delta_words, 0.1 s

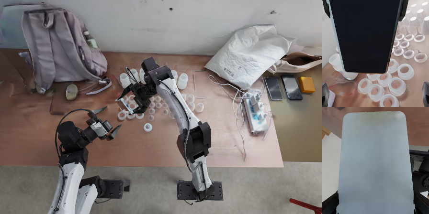R -140 672 270, -80 51 -31, 57 50 -65, 73. L -210 723 232, 63 28 72, 58 44 -68, 98. Camera 887, 1 93 36, 100 -1 0

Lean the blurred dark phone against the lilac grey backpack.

R right 0 tipaway 0 close 41 L up 22 near 1 tipaway 4 cw 1 tipleft 1 open 1
